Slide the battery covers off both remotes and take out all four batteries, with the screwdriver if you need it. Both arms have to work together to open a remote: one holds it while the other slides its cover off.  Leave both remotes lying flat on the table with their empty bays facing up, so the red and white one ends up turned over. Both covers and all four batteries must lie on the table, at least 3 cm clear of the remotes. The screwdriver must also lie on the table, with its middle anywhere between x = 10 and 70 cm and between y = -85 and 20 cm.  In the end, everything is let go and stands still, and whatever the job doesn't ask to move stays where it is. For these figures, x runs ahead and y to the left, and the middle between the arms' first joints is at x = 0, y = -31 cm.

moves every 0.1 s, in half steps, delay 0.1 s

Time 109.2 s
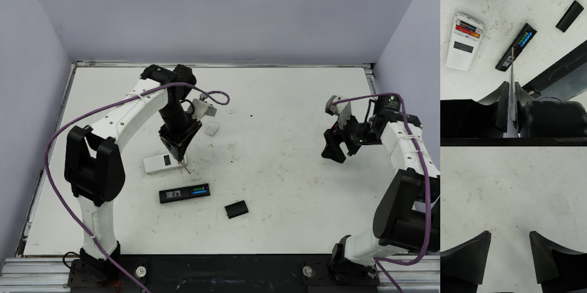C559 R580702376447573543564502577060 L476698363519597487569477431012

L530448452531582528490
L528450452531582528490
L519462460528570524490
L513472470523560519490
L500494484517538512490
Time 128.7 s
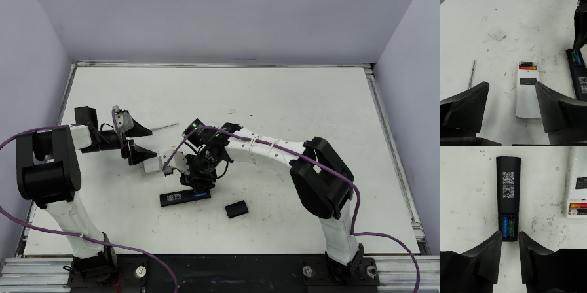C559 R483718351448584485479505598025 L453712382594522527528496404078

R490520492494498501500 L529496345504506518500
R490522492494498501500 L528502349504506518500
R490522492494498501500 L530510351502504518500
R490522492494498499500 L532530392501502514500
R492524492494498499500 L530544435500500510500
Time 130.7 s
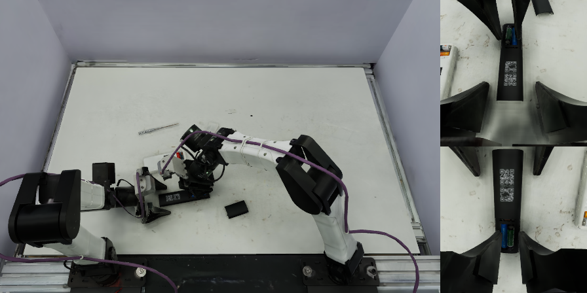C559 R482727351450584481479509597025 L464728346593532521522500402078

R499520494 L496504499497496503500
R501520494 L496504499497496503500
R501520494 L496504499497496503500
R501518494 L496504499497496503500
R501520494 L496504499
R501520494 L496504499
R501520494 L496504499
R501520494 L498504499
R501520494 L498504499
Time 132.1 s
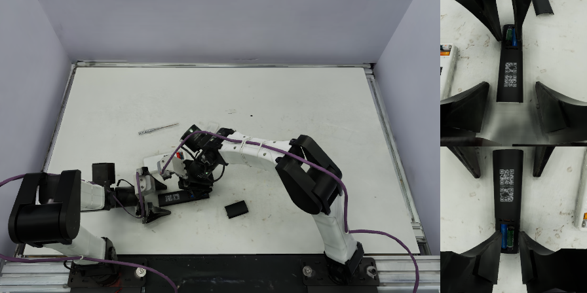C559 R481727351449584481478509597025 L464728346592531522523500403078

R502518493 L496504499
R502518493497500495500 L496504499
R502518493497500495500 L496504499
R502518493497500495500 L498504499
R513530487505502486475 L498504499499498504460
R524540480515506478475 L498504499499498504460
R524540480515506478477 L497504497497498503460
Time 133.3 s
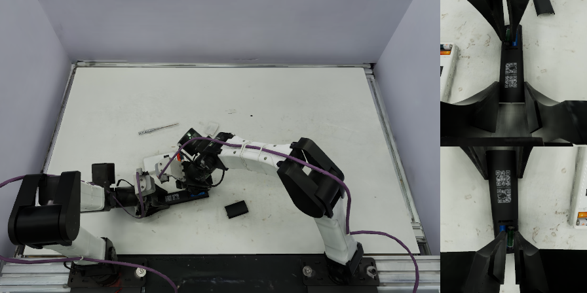C559 R481727351450586489481501598009 L464728346592532522524500403040

R529540477496500482492 L498504499
R529540477496500482492 L498504499
R530540478496500482492 L498504499
R529540477496500482492 L498504499
R530540478496500482492 L498504499
R529540477496500482492 L498504499
R517516484497500488492 L498504499
R505494488501500496492 L498504499
R504474489 L498504499
R504456489 L498504499
R505422488 L498504499
R505388488 L498504499
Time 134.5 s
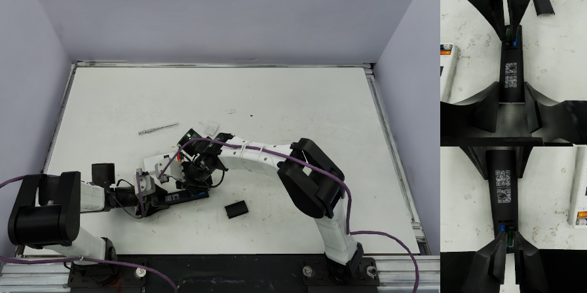C559 R481726351451587489481501598009 L464728345592531522523499403040

R510390455 L496506501
R515402424504500499492 L496506501
R529440382503502497492 L496506501
R535472360505502495492 L496504501
R529508397505506495492 L496504501
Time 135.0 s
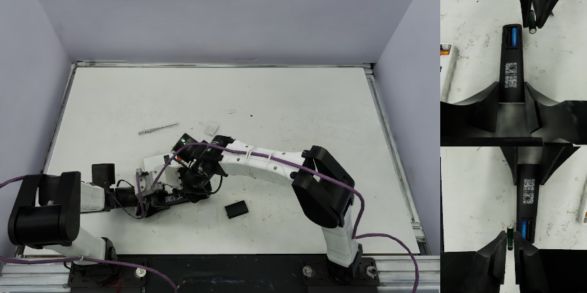C559 R482717338455588486477504597009 L464728345592531522523499403040

R514528445508510500492 L496504501
R497524497510512508492 L498504500
R493518522511512510492 L498504500
R485508524511510512492 L498504500
R485508524511508510492 L496504501
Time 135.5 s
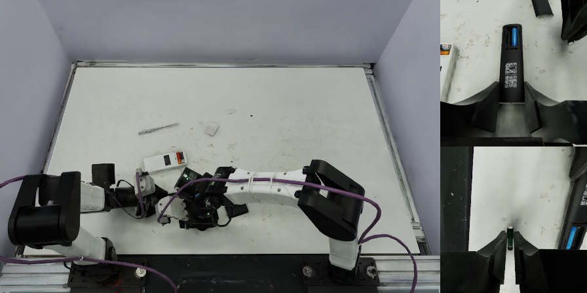C559 R486726324459590485477505597009 L464728345592531522524499403040

R491514521508506506492 L496504501
R496518517507506504492 L496504501
R496512517507506502492 L498504500
R498510517507504502492 L498504500
R501508514506504501492 L498504500
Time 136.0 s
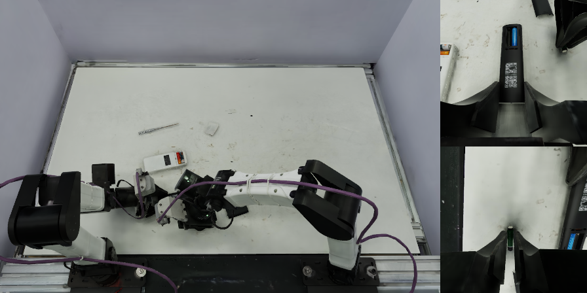C559 R484729325455589487478503598009 L464728345592531522524499403040

R503508514506504501492 L496504501
R505508513504504499492 L496504501
R507508513504504499492 L498504500
R507508513503504497492 L498504500
R509508512503504497492 L498504500
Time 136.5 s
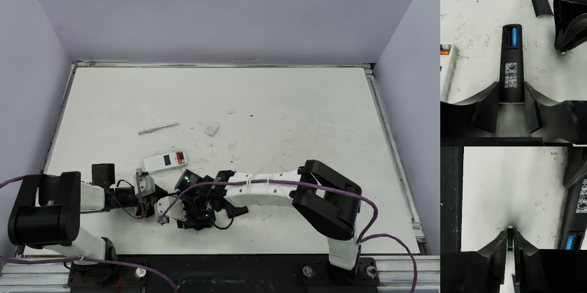C559 R484729325454588488478502598009 L464728345592531522524499403040

R509508512503504497492 L496504501
R509508512503504497492 L498504500
R509506512503504497514 L498504500
R509508512503504497511 L498504500
R509506512503504497510 L496504501
R509504512505504497500 L496504501
R509504512505504497500 L498504500
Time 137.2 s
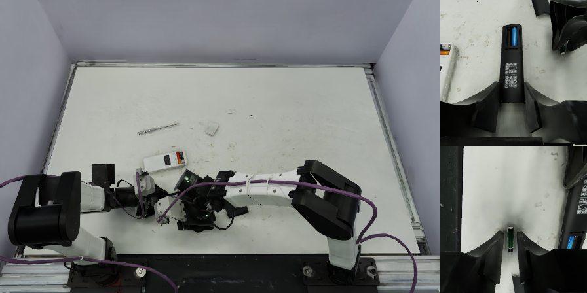C559 R483729325454588488478502598019 L464728345592531522524499403040

R509504512505504497500
R508476508503502497500 L498504500
R507448504503502495500 L498504500
R505408505 L496504501
R502370508501500496500 L498504500
R498366544483500496500 L496504501
R505380573462500495500 L498504500
R522414600442500489500 L498504500
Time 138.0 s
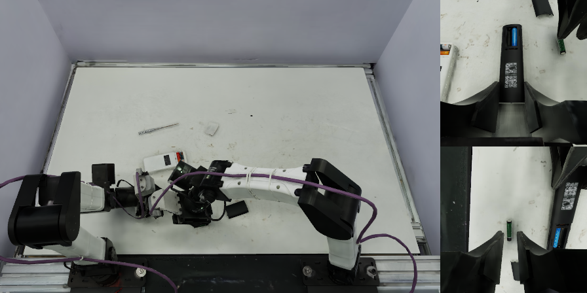C559 R480714330455588484479507598019 L464728345592531522524499403040

R542462607427496480500
R552490572423490479500 L498504500
R548486538424486485500 L496504501
R537486493442486491500 L496504501
R525486465459488493500 L496504501
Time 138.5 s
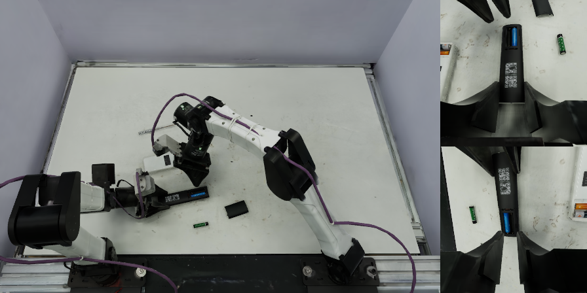C559 R482719357461581456485541590019 L464728345592531522524499403040

R522486445472490494500
R508484455484492500500
R502480467488494503500
R502480473491496504500
R500472482495496505500
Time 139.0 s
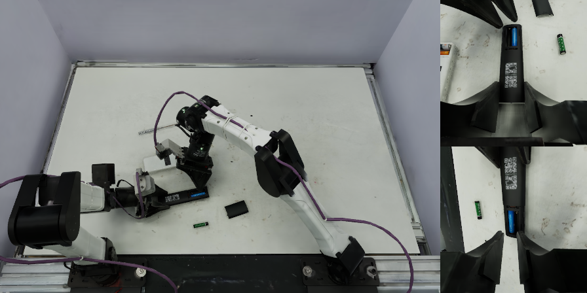C559 R485722352466578447484550585019 L464728345592531522524499403040

R500472484495498505500
R499468486495498505500
R499468486495498505500
R499466486495498505500
R499466486495498505500
R499466486495498505500
R499466486495498505500
R501466485495498505500
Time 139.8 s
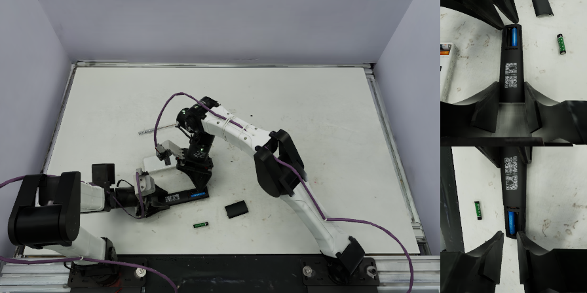C559 R485722352466577447484551584019 L464728345592531522524499403040

R501468487497498505500
R500470490
R500472492
R500472492
R500472492
R500472492
R500472492
R502474493
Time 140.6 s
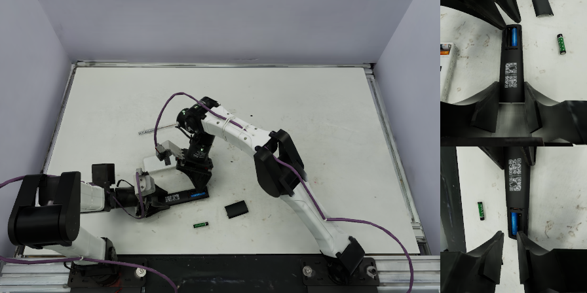C559 R484722351465576445483553583019 L464728345592531522524499403040

R501474496
R501478498
R502486500
R502490500
R502492500
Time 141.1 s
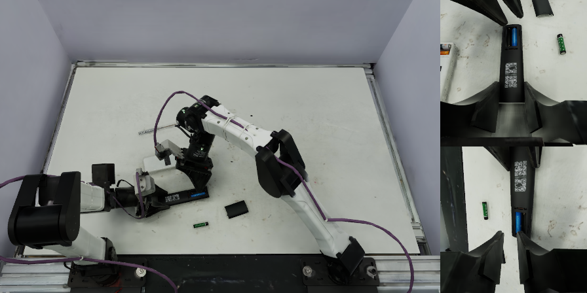C559 R484719350465576445482552583019 L464728345592531522524499403040

R502492500
R486498495496500507500
R471504490493498512500
R473510490493498512500
R478520495494498508500
R484532502
R489540507
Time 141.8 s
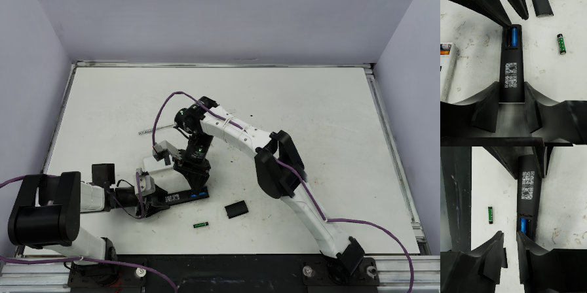C559 R482718348462572442479554581019 L464728345592531522524499403040

R492546510498502499500
R492550510
R494552508495502497500
R496556507495502495500
R497558505495502495500
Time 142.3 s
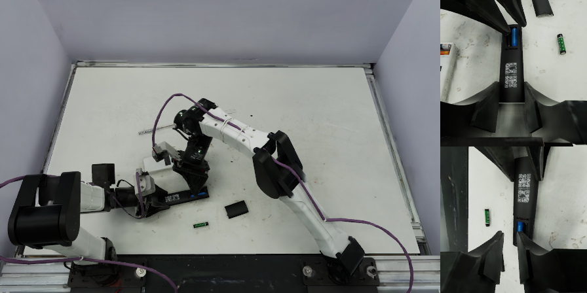C559 R481721348462572442479555581019 L464728345592531522524499403040

R498554507497502495500
R497550505495502497500
R498550500493502496500
R499550496488502495500
R501548494486502495500
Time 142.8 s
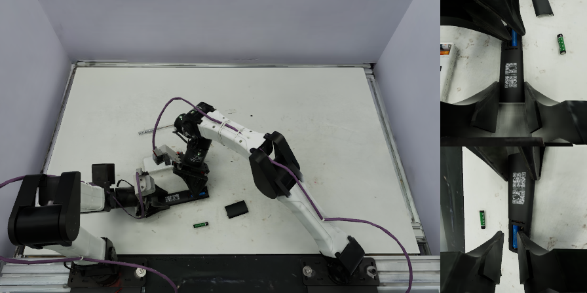C559 R481725348462571440480557580019 L464728345592531522524499403040

R501542496488502495500
R502540493490502494500
R502540493490502494500
R504538493492500494500
R504538493492500494500
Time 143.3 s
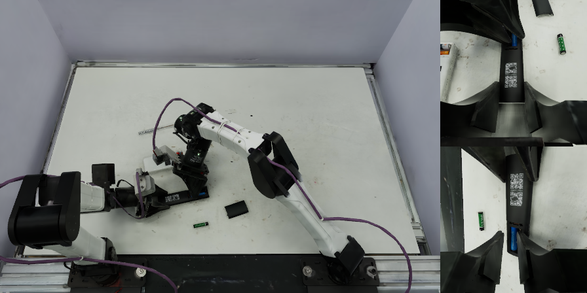C559 R480726348462570439480558579019 L464728345592531522524499403040

R504538493492502494500
R504538493492502494500
R504538493492502494500
R504538493492502494500
R504536493492500494500
R506532492492500494500
R505528495494500493500
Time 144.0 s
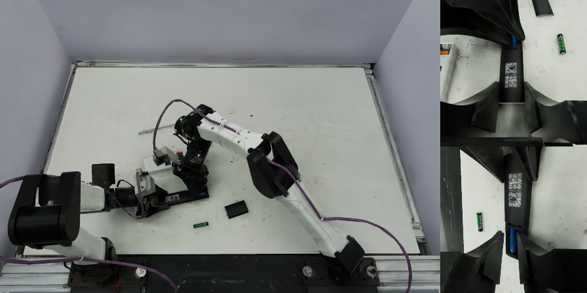C559 R480727348462569439480559579019 L464728345592531522524499403040

R505528497494500493500
R505528495494500493500
R505528497494500493500
R505528497494500493500
R505528497494500493500
R505528497494500493500
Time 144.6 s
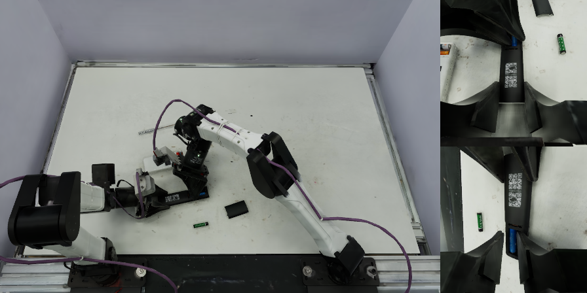C559 R480727348462569438480559578019 L464728345592531522524499403040

R505528497495500495500
R505526497495500495500
R505526497495500495500
R505528497495500495500
R505528497495500495500
R505528497495500495500
R505528497495500495500
R506528499510512489481
R506528501525522486481
R505518495523522486488
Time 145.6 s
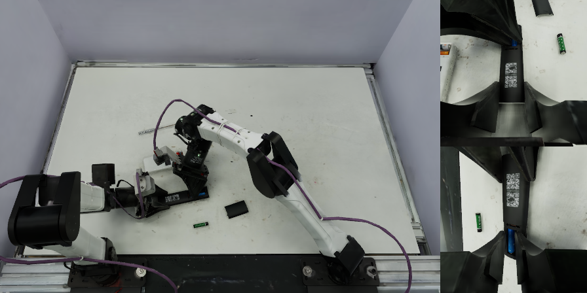C559 R480727348459569440481558579012 L464728345592531522523500403040

R501510496521514487490
R499510494511510485492 L497502503
R498506492504508489492 L497502503
R500506492504506489492 L497502503
R500506492504504489492 L497502503
